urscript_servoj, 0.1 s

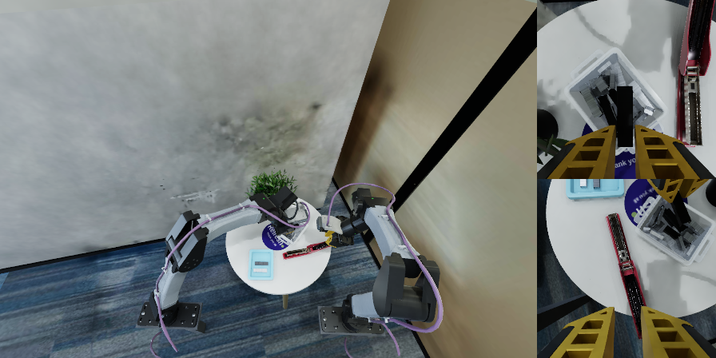R joints -5 83 61 -70 -31 -94, 237 -246 130, 1 52 -85, 100 -3 0, 18. L joints -52 123 101 -43 8 22, 303 -108 90, 16 -42 -89, -96 -26 -6, 11. Camera -110 -50 884, 64 3 -77, 3 -100 -2
servoj([-0.0877, 1.4489, 1.0724, -1.2299, -0.5492, -1.6413]) # right
rq_move(207) # right
servoj([-0.9013, 2.1439, 1.7687, -0.7468, 0.1315, 0.3919]) # left
rq_move(224) # left

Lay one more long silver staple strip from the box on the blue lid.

rq_move(210) # right
servoj([-0.9119, 1.9746, 1.5929, -0.7324, 0.1640, 0.4424]) # left
rq_move(239) # left
